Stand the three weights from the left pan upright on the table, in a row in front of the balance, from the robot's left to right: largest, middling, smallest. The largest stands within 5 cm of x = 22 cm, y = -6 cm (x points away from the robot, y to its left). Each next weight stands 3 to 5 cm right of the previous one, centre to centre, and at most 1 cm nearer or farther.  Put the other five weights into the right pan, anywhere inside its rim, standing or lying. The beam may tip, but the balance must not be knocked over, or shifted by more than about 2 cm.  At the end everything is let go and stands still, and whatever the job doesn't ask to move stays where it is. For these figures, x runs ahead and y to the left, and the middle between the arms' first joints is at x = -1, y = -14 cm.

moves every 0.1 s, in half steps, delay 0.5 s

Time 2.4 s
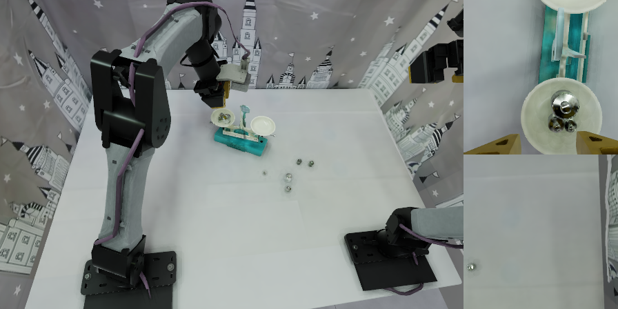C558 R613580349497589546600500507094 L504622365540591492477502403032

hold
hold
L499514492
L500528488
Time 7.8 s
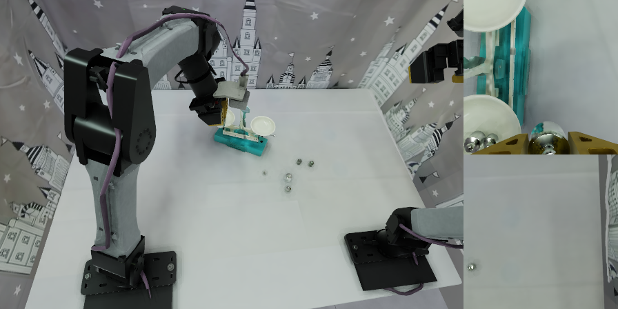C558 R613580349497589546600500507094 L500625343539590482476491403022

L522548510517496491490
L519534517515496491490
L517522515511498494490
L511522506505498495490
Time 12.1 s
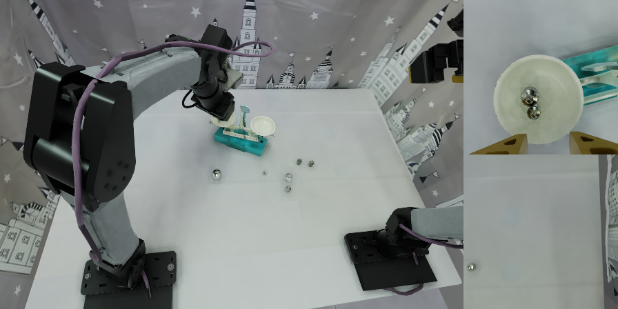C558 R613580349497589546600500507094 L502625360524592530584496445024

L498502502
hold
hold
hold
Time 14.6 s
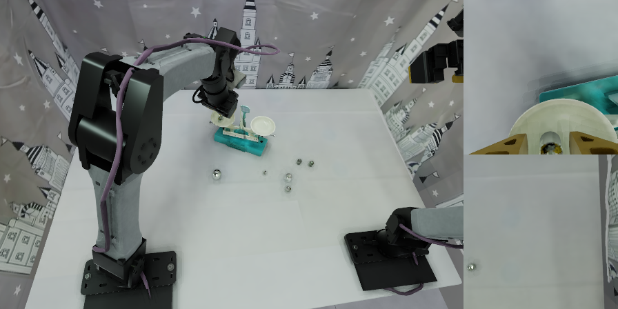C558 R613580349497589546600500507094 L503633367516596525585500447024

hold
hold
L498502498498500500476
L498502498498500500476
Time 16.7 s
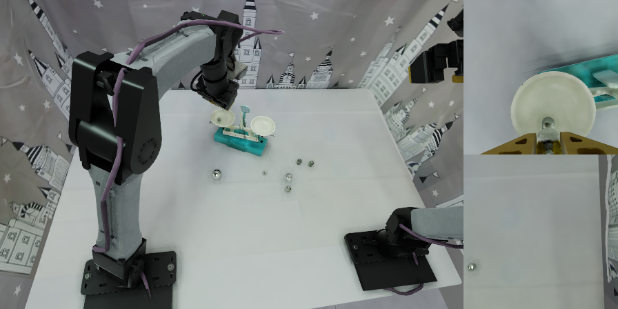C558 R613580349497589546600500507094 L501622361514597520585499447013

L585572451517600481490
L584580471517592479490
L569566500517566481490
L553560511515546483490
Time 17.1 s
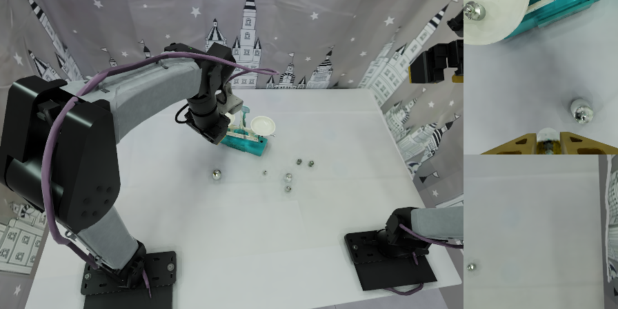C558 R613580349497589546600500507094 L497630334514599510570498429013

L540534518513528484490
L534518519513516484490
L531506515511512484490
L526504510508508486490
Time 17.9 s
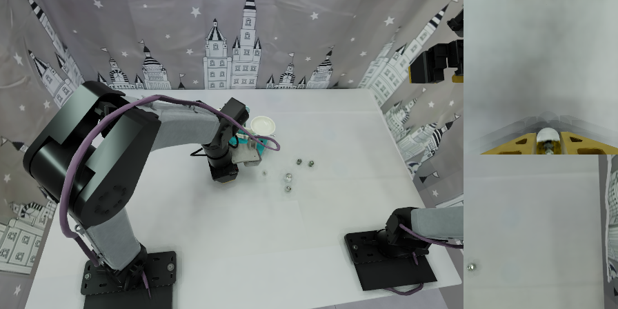C558 R613580349497589546600500507094 L508652325523597503524497403013

L516496501503506491490
L516496501503506491490
L514496500503506493490
L510496500501504496490
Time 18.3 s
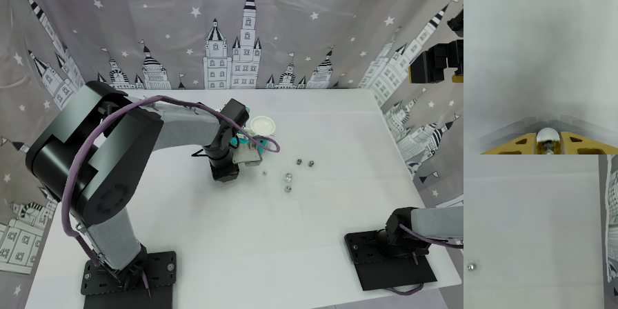C558 R613580349497589546600500507094 L509653326524597504524498403013

L506496499
L502496500
hold
hold
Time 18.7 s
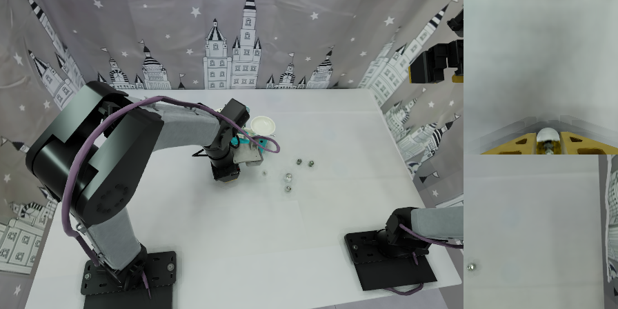C558 R613580349497589546600500507094 L510653326526596505522499402013

hold
hold
hold
hold
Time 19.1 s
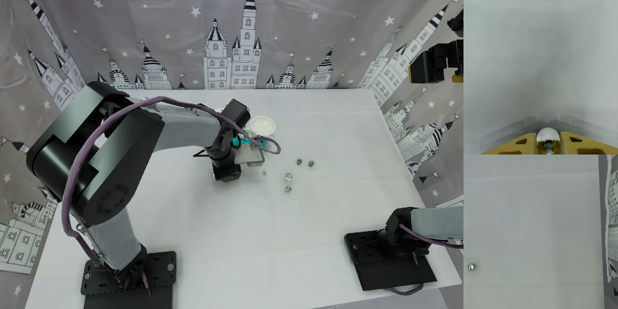C558 R613580349497589546600500507094 L511652326528596505521499402013

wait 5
L501498504
L501496504
L501496504
L501496504
L501496504502500498516
L501498504502500498516
L501498504502500498514
L502498502
L502498502
L502498502
L503484504
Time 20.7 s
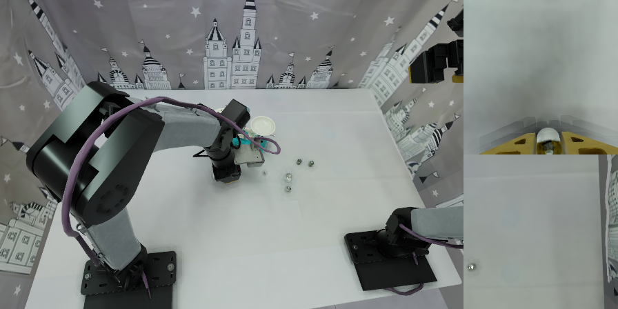C558 R613580349497589546600500507094 L511653326527596504521498402027

L503472504
L493438505500488500500
L483412505500478500500
L450396517498452502493
L420396530494428503493
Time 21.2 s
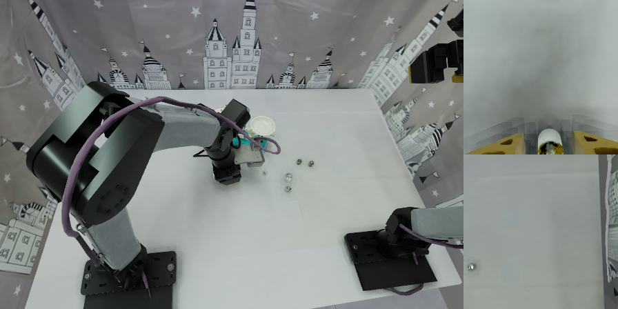C558 R613580349497589546600500507094 L511652326528596504520499402028

L409416560491416508495
L416432581487414508500
L448450602487438508500
L470468611488460510500
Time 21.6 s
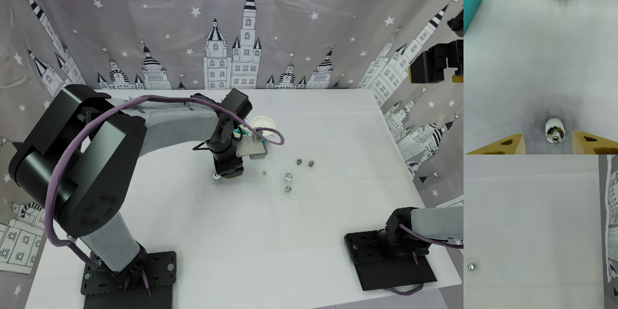C558 R613580349497589546600500507094 L511640328531595510526501404026

L486496598486478511500
L490510583486488511500
L488526551486492511500
L489536530487494508500
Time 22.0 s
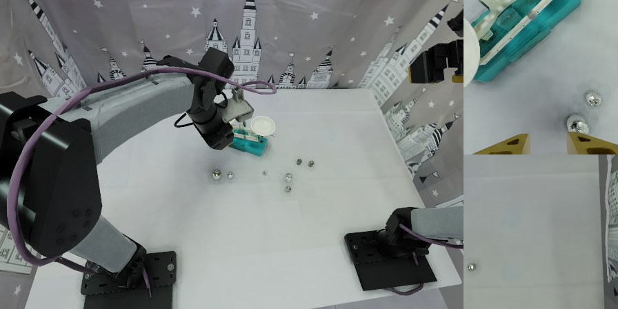C558 R613580349497589546600500507094 L501622343527594522561501420021

L487538508489496508500
L488532502491496508500
L488524502493496507500
L488522502495496507500
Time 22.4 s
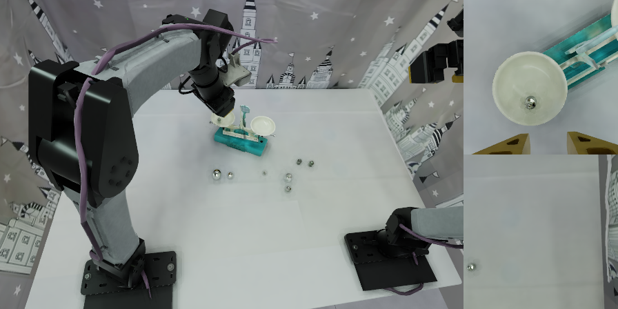C558 R613580349497589546600500507094 L502619360525594523567500426021

L489522504495496507500
L489522504495496505500
L490520504495496505500
L490514502497496505500
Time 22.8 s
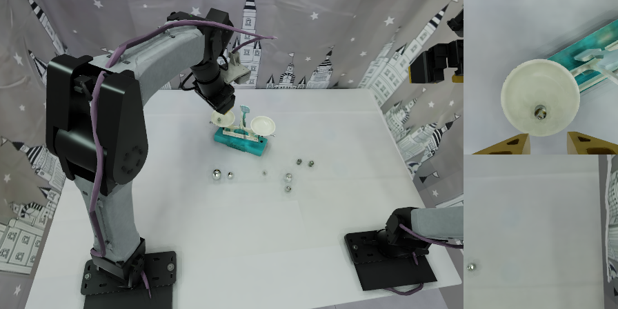C558 R613580349497589546600500507094 L502621361523595520567499426021

L494504501
hold
hold
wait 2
L500514500
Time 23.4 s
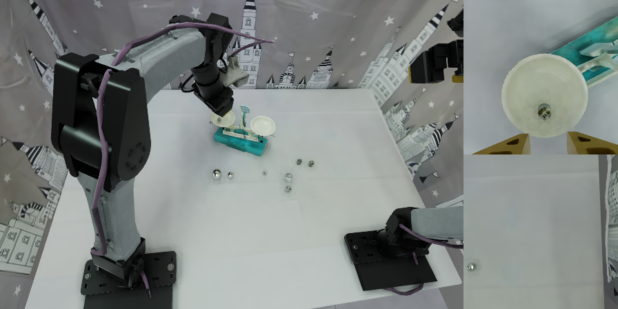C558 R613580349497589546600500507094 L501624361521596518568500426021

L500530498
L500542498
L502550498
L503540504
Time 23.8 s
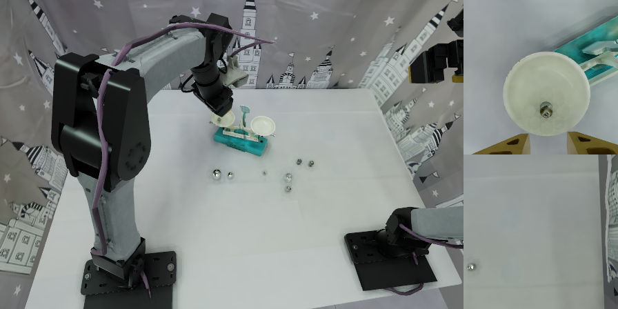C558 R613580349497589546600500507094 L500624361520596518568500427021

L505536507
L505532505
L504534501
L504530501
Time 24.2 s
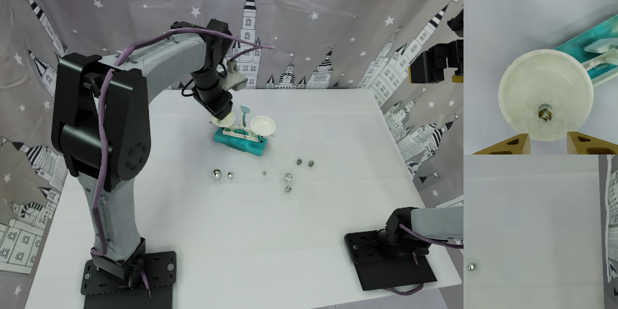C558 R613580349497589546600500507094 L500628360520596518568499427021

L504528501
L504524501
L502520500
L501516496
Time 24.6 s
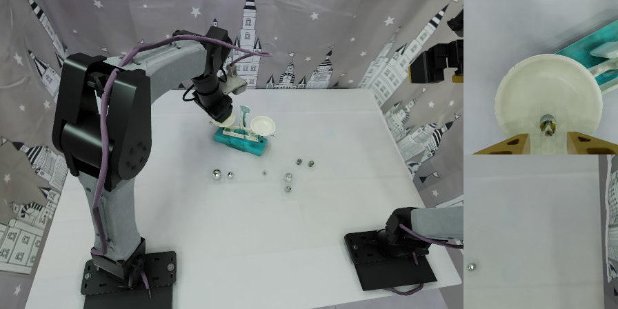C558 R613580349497589546600500507094 L501631362521596519569500427021

L501516496
L501516496
L501516494
L501514494
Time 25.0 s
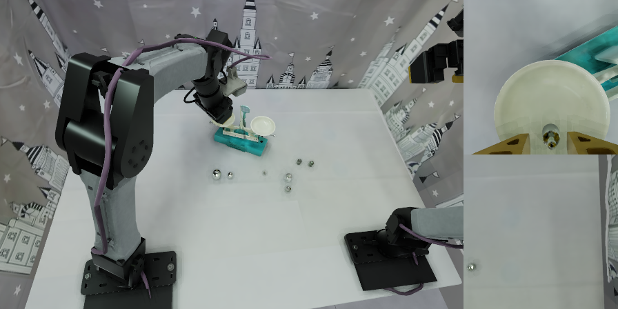C558 R613580349497589546600500507094 L501633362521596519569500427021

L501510496
L502504500
hold
hold
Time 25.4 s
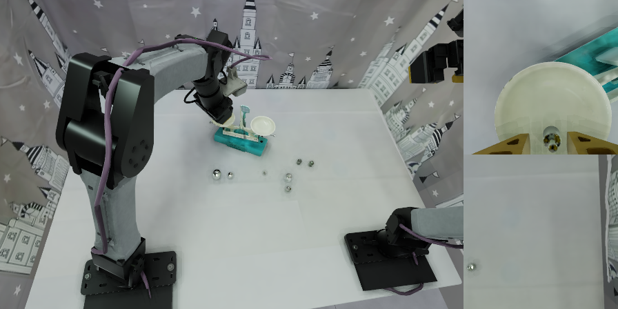C558 R613580349497589546600500507094 L501633362521596520569500427021

hold
hold
L500500498500500500479
L500500498500500500479
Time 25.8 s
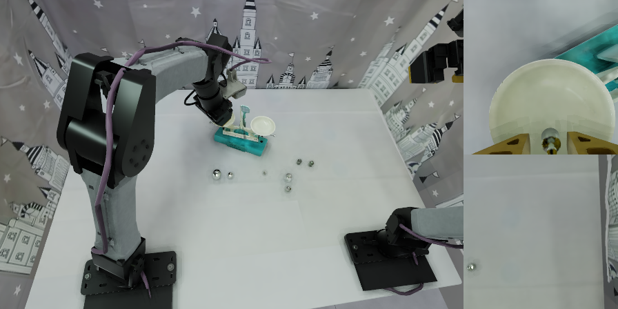C558 R613580349497589546600500507094 L501635362520596519569500427021

L500500498500500500490
L500500498500500500491
L500500498500500500491
hold
hold
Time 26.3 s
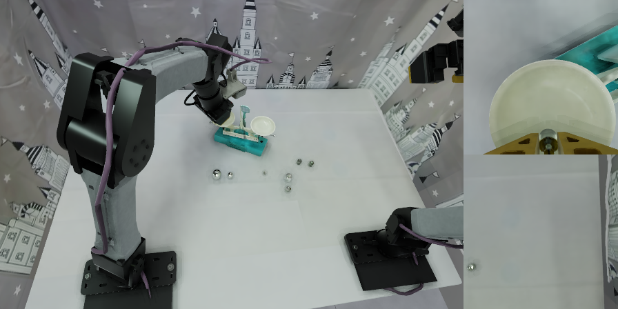C558 R613580349497589546600500507094 L501635362520596519569500427010

L500484498
L498470500
L495430493500508500491
L495390485500516498491
L507380458504526497491
L516388426501534496491
L536428378500544498491
L560464350499556496491
L573496347497556496491
L577504369499550496491
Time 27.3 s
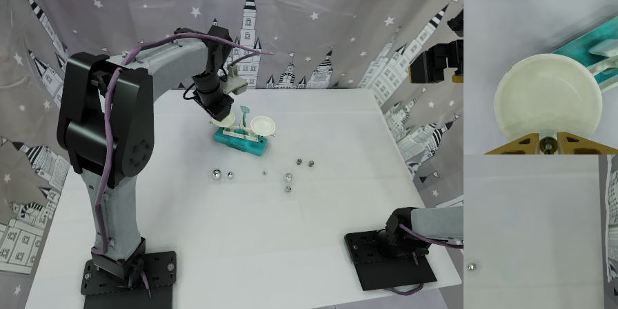C558 R613580349497589546600500507094 L501626362520596518565500424010

L571536417505534493491
L566568444507522491491
L554600474507512491491
L553610499508504488491
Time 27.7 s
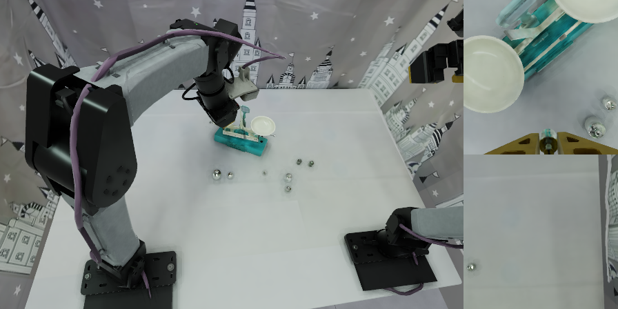C558 R613580349497589546600500507094 L507621340522597510546499411010

L548594520510500488491
L543578527510498488491
L537544528512498488491
L535524525510500488491
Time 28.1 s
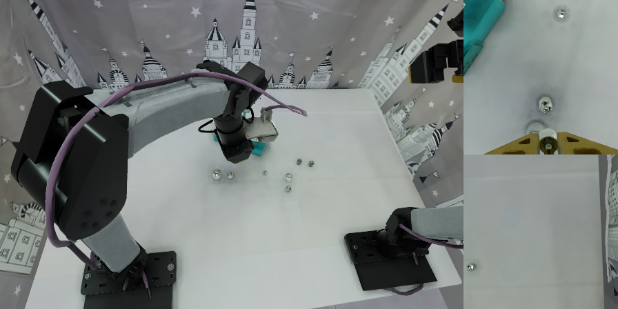C558 R613580349497589546600500507094 L514634325522598503531497405010

L527512518509500490491
L522510512505500493491
L515504507
L513500504
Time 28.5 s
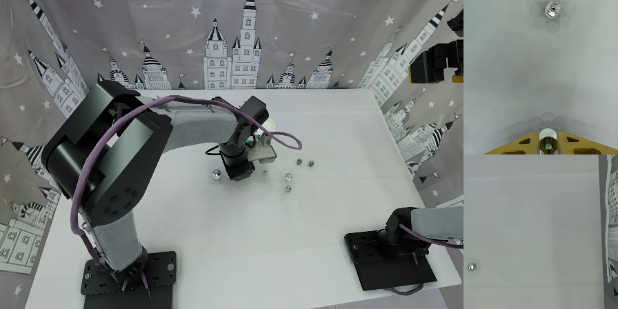C558 R613580349497589546600500507094 L518650325523597504531497405010

L511496502
L510496500
L510498500
L510496500
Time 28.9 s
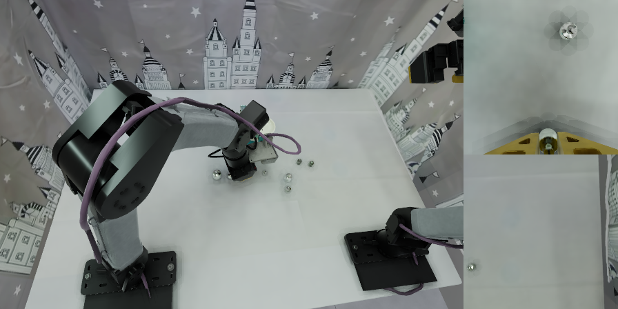C558 R613580349497589546600500507094 L520653327526596507531499405010

L508496501
L506496501
L507496503
L507496503
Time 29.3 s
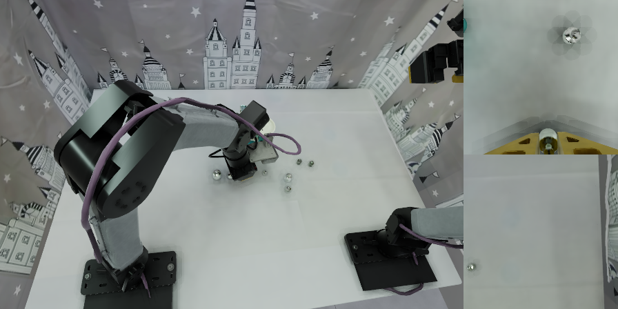C558 R613580349497589546600500507094 L520653328526596508531499405010

L507496503
L505496503
L504496501
L502496502
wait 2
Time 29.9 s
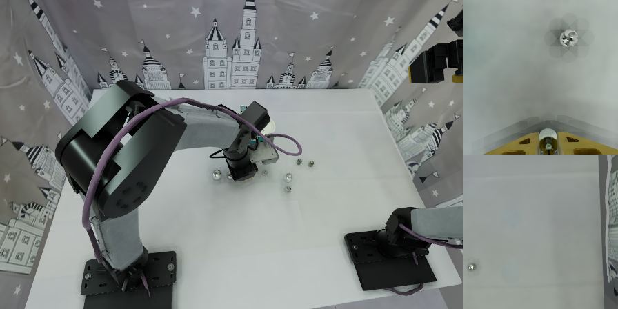C558 R613580349497589546600500507094 L521653327526596508531499405010

hold
hold
R483516493500500500460 L498500498500500500516
R467532485500500500460 L498500498500500500516
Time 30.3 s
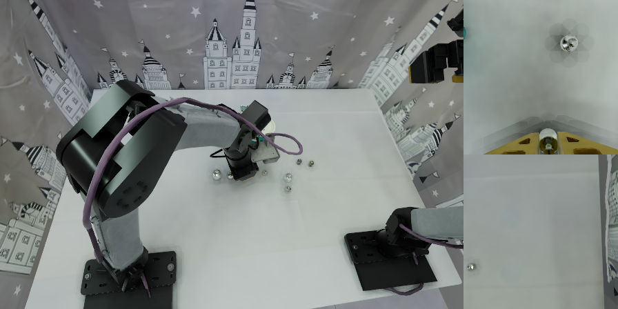C558 R613580349497589546600500507094 L521652328527596508531499405010

R432564471500500500460 L498484500500500500514
R412580462502504500476 L498468500
R398592459504508499485 L473432496503500495500
R396594463506514499500 L446400491506498489500
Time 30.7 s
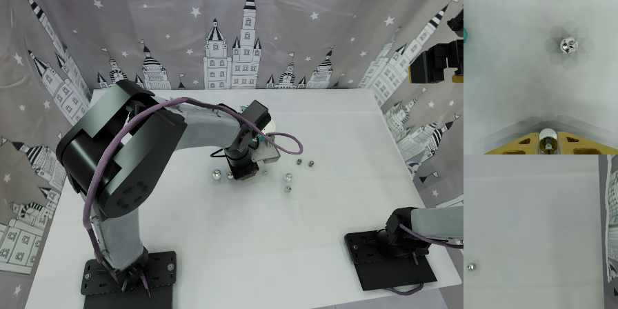C558 R613581349497589546600500507076 L521652328527596508531499405011

R397598469508520501500 L403382478510496476500
R398598473508524501500 L365386470511492470500
R398598475511526502500 L345410458510494466500
R395596477511526504500 L348422451510498462500
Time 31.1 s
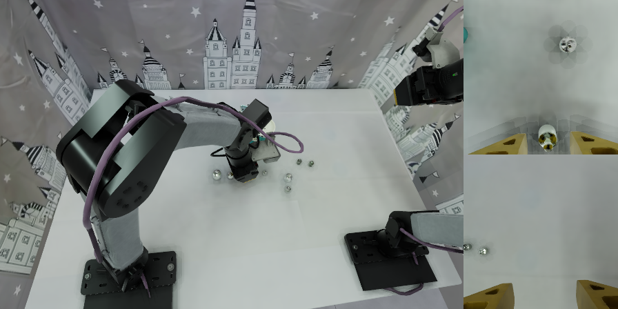C558 R597595340494591540599500515032 L521650327527596507531498405025

R395602479511526504500 L355428448512502461500
R393604480511526506500 L365430446514506461500
R406594486511524506500 L389442444510512466500
R417584492512522508500 L411450442507516470500
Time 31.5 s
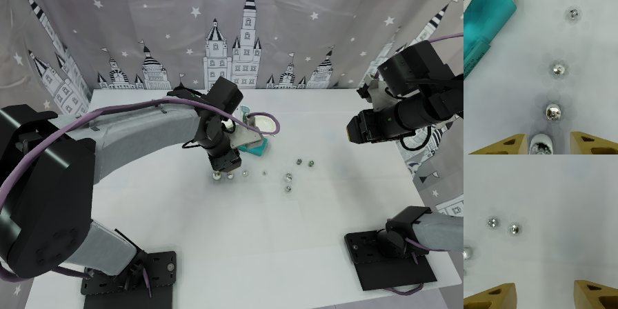C558 R578613331495592538598498517031 L503630327540590518539501408025

R444562504514520508500 L449458450506522477500
R463548510512516508500 L469460461509520480500
R484526513511512506500 L495476468506520485500
R494512513511510502500 L508484474502516489500
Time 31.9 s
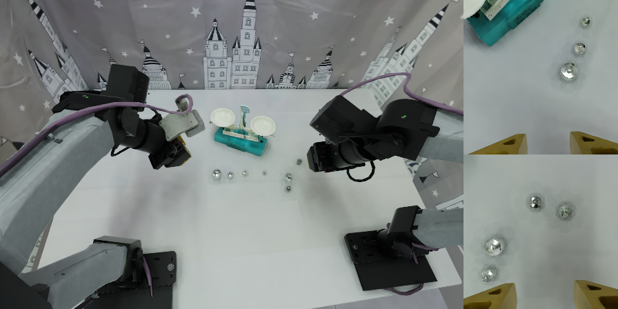C558 R561631323499593537599496515031 L475618323553579531549501413025

R502504510508506499500 L511490482503510491500
R507504505508504497500 L510490488503506493500
R509504505505504495500 L507492491501504496500
R511504504505504495500 L507492491
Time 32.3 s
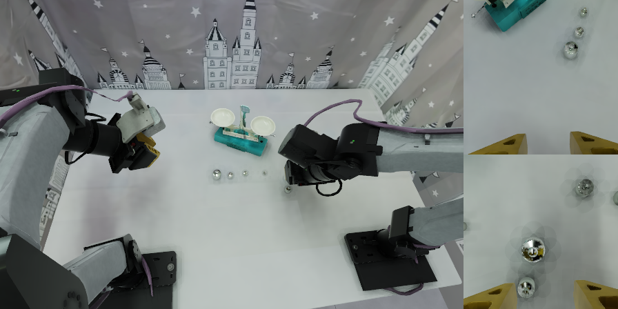C558 R553640323497592539600499508031 L465613319560574531546500411025

R511504502503502493500 L505494493
R508506501503502495500 L501494496
R506504499 L500496498
R504502499
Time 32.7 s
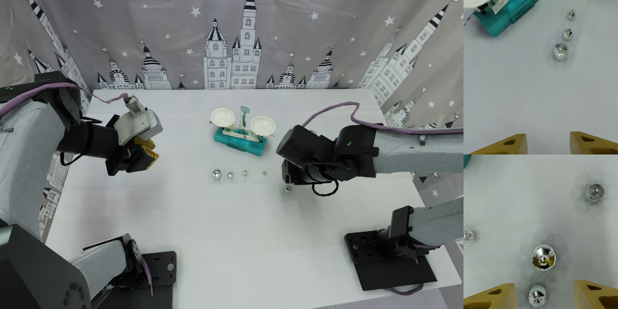C558 R552640323496591541600501507031 L466612318563573528542499409025

hold
hold
hold
hold
